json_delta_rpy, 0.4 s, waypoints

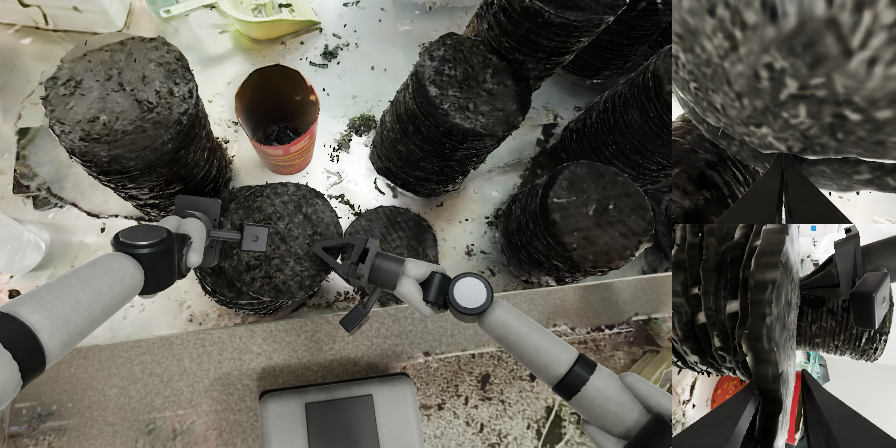R 438 36 192, 45 86 -23, 10 20 97, 25. L 498 217 172, 30 -7 -95, -93 21 -31, 0. Camera 270 70 858, 30 -9 -95, -12 -99 6

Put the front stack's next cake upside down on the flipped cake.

{"right": {"position": {"x": 3.6, "y": -0.9, "z": 14.9}, "rotation": {"roll": 0.4, "pitch": -0.2, "yaw": -0.3}, "grip": 0.08}, "left": {"position": {"x": -0.2, "y": 0.1, "z": 0.3}, "rotation": {"roll": -0.1, "pitch": 0.0, "yaw": 0.0}}}
